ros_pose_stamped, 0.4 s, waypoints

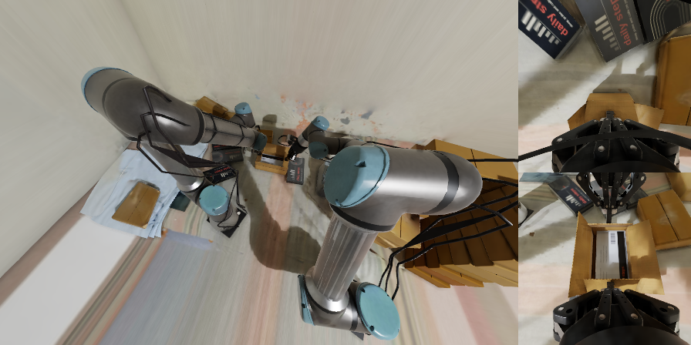R 478 192 80, -9 36 -93, 93 36 5, 0. L 415 358 93, 13 -23 -97, 94 35 4, 1. Camera -124 2 760, 50 33 -80, 55 -84 0
right_pose: {position: {x: 0.4780, y: 0.1918, z: 0.0803}, orientation: {x: -0.552, y: -0.812, z: -0.125, w: 0.142}}
right_gripper: {position: 0.0000}
left_pose: {position: {x: 0.4153, y: 0.3577, z: 0.0930}, orientation: {x: 0.568, y: 0.813, z: -0.056, w: 0.117}}
left_gripper: {position: 0.0006}

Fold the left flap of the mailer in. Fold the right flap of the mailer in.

right_pose: {position: {x: 0.4745, y: 0.2049, z: 0.0689}, orientation: {x: -0.552, y: -0.812, z: -0.125, w: 0.142}}
left_pose: {position: {x: 0.4194, y: 0.3466, z: 0.0795}, orientation: {x: 0.568, y: 0.813, z: -0.057, w: 0.116}}
left_gripper: {position: 0.0002}
